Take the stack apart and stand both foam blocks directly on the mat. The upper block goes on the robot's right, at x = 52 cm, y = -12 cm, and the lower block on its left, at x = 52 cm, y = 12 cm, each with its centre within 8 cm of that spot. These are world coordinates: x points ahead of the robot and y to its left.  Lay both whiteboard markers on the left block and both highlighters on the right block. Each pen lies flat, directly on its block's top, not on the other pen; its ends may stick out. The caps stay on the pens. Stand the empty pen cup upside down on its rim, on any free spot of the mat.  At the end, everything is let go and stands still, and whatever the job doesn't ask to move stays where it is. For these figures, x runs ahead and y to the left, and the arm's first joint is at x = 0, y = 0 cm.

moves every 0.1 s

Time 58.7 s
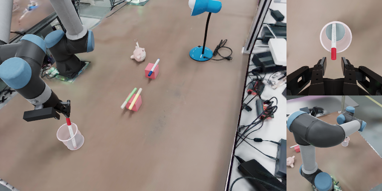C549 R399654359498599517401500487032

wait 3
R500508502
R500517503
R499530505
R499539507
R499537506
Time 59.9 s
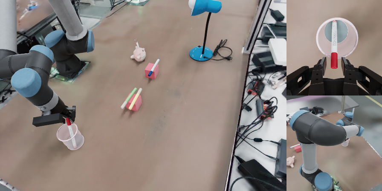C549 R399666361498599517401500487032

R499502500500501500468
R499501500500501500468
hold
R499500500500500500480
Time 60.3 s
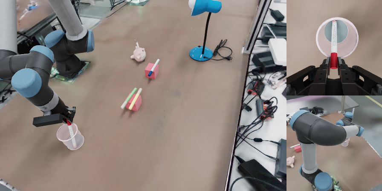C549 R399666361498599517401500488015

R499500500500500500485
R499500500500500500485
R499493504500500500485
R498485509
R497466521
R495449532
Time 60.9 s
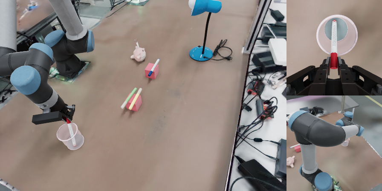C549 R399663363498599517401500488015

R494432542
R493420550
R499423554500495498490
R505429556499491495490
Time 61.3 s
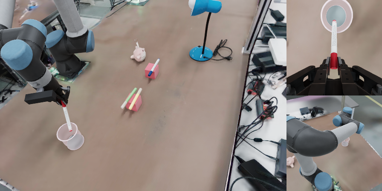C549 R398647374498599517401501487015

R524453556497477488490
R542476557496464481490
R560499557495451474490
R573514558494443470490
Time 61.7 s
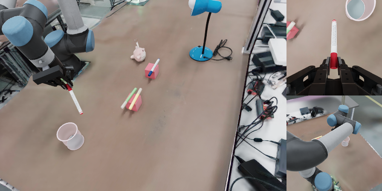C549 R406639387508598515408513462015

R579522558493439467490
R581524559493437466490
R581525559493437466490
R581525559493437466490
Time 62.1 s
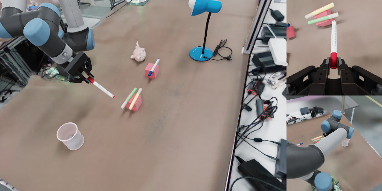C549 R425645401527594519446531422015

R580524559493437466490
R580525559493437466490
R580525560493437466490
R580525560493437466490
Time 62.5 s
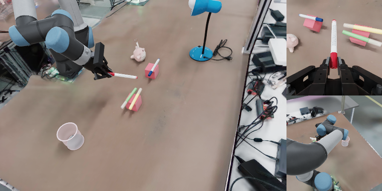C549 R445652414539586532502534406015

R579525560494437466490
R579526560494437466490
R579526560494437466490
R579526560494438466490
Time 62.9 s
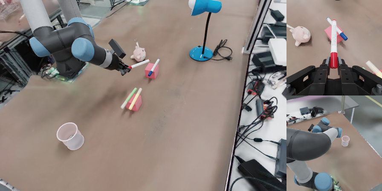C549 R464658429540577549557520421015

R567531551495447471490
R555536542496456476490
R535538527497472484490
R520538515498485491490
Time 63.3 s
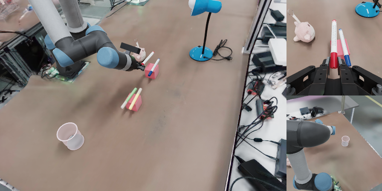C549 R477666439535571561585503448015

R510527507499493495490
R504517502499497498490
R502508501
R501503501
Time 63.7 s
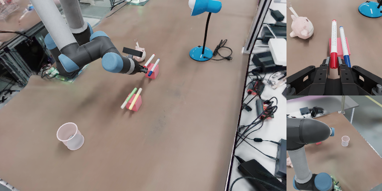C549 R479671440534571562587500451015

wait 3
R500506501
R499511500
R498517499
R498521499501501500490
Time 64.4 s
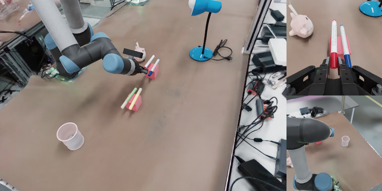C549 R479674440534571562588500452015

R498519499
R499516499
R499510499
R500505498
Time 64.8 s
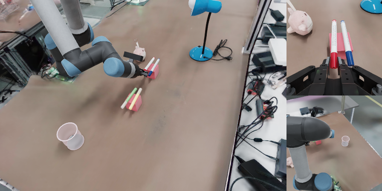C549 R479678440534570562587500452015

R500502498500501500514
R500500498500501500511
R500500498500501500511
R500500499500500500511
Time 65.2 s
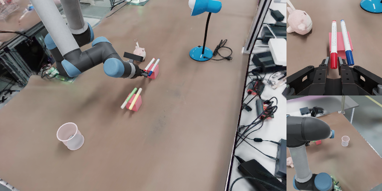C549 R479678440534570562587500451022

R500500499500500500508
hold
hold
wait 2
R497488495
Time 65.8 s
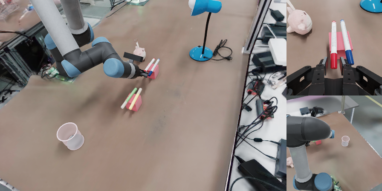C549 R479678440534570562587500451025

R494476489
R484458476501500499500
R475443464
R462434451503501497500
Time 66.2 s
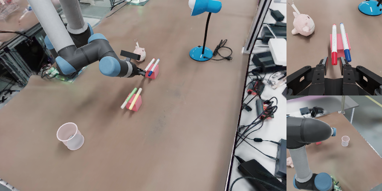C549 R477672436535570563587501451025

R452429442504501496500
R445430435506502496500
R441432431506502495500
R436444427507502495500
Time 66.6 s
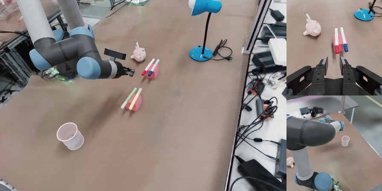C549 R463654420538565566587500450025

R433454423507502495500
R429467420508502495540
R426477417508502495540
R425484416508502494540
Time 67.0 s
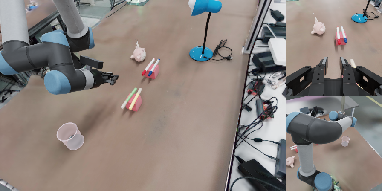C549 R447645401542559569586500448031

R424489415509502494540
R425498415509502494540
R425506415509502494533
R426515416508502495519
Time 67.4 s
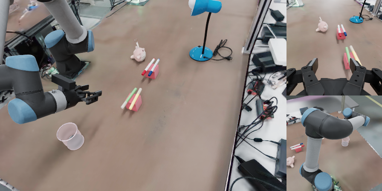C549 R429644380546552572585500447070

R426522416508502495519
R426528417508502495511
R427531418508502495500
R430541422508502495500
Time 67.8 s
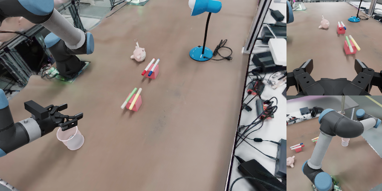C549 R411650360549545575584500445085

R434550425508502495500
R438562430507502495500
R441570433507502496500
R452570448506501496500
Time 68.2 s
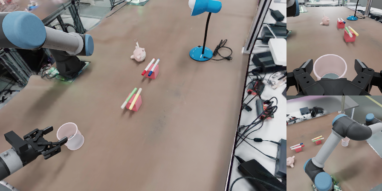C549 R396664343552538576583500444085

R462568461506501497500
R481554485504501498500
R496540504
R503525510
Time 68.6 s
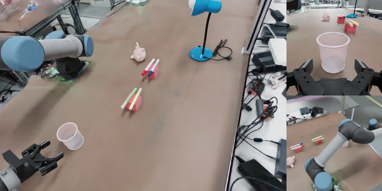C549 R390677337554534577582500443085

R505513510
R504506507
R503501503
R503499501
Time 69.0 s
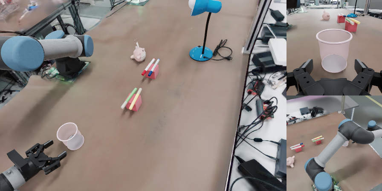C549 R390680339554533577582501443085

R502498501
R502498500
R502498500
R502498500
R502498500
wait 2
